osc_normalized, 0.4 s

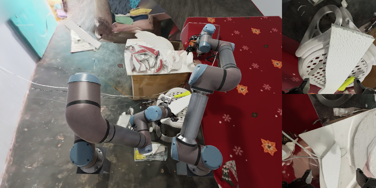R 853 -404 83, 15 7 -99, 16 98 10, 88. L 306 -177 98, 40 -50 -77, 78 62 0, 88. Camera -142 38 1072, 51 0 -86, 2 -100 1

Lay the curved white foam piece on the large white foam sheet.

done
